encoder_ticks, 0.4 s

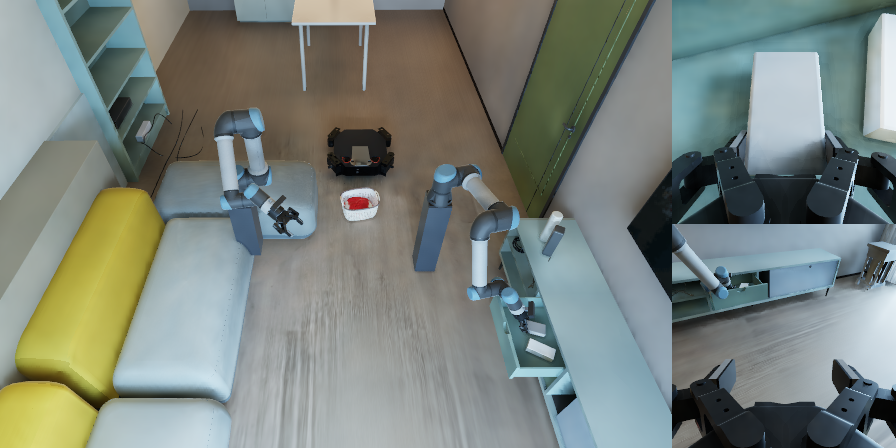R joints -170 -82 123 -181 -48 -33, 500 -208 771, 45 76 -48, 88 -48 6, 85. L joints -167 -9 71 -171 -61 -54, 695 1020 193, 17 54 -82, 95 -31 0, 62. Camera 1858 -15 2311, -67 0 -74, 0 100 0
114,1110,3444,-6,1501,1672,85,143,1947,2852,102,1356,1430,62

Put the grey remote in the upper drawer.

114,1110,3444,-6,1501,1672,85,143,1950,2849,103,1356,1432,22
